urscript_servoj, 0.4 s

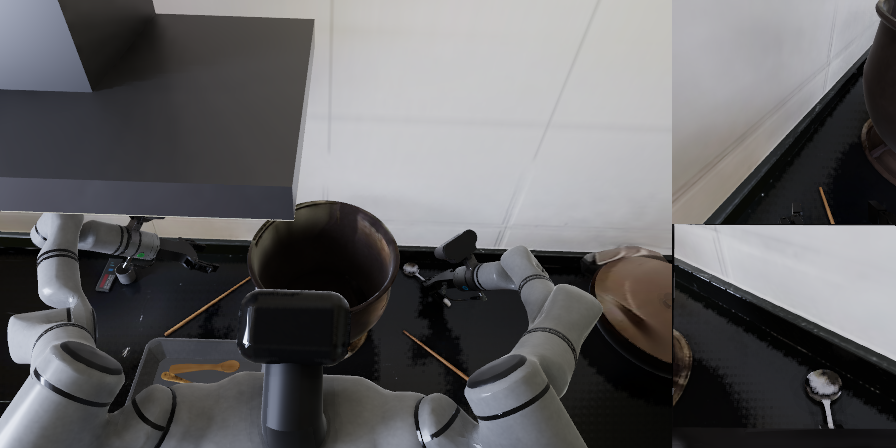R joints 43 86 -123 -26 -60 -44 104, 526 -278 14, 51 39 -77, 61 -79 0, 6. L joints -40 -92 54 43 117 87 -107, 489 256 128, 43 -58 -70, -80 -59 0, 66. Camera -202 -34 930, 71 -1 -70, 2 -100 3
servoj([0.7483, 1.5067, -2.1473, -0.4590, -1.0398, -0.7690, 1.8075]) # right
rq_move(230) # right
servoj([-0.6926, -1.6103, 0.9396, 0.7574, 2.0454, 1.5111, -1.8670]) # left
rq_move(0) # left

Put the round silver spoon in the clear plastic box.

servoj([0.5895, 1.2809, -2.2401, -0.9692, -1.1112, -0.7039, 2.0637]) # right
rq_move(255) # right
